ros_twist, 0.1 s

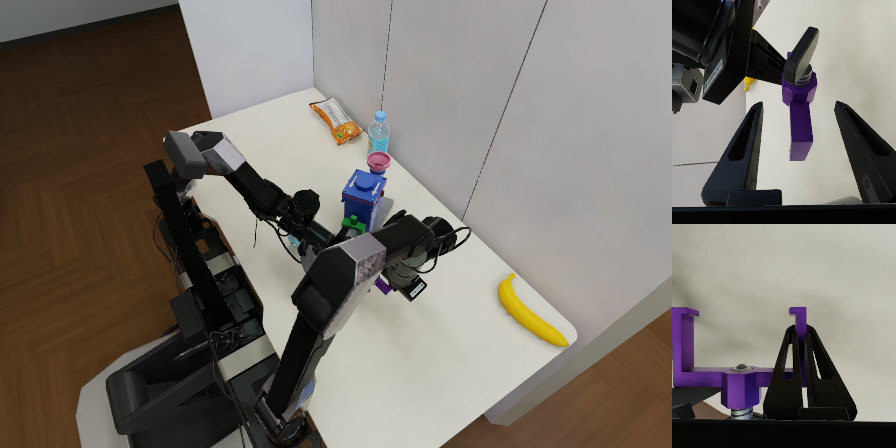R 334 -249 70, 10 21 -97, 21 -96 -19, 8. L 279 -184 106, 46 -81 -37, -57 4 -82, 56. Camera -15 -563 831, 34 54 -77, 85 -53 0

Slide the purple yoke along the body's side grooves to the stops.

right_twist: {linear: {x: 0.000, y: 0.000, z: 0.000}, angular: {x: 0.00, y: 0.00, z: 0.00}}
right_gripper: {position: 0.000}
left_twist: {linear: {x: 0.022, y: -0.049, z: -0.025}, angular: {x: 0.00, y: 0.00, z: 0.00}}
left_gripper: {position: 0.041}
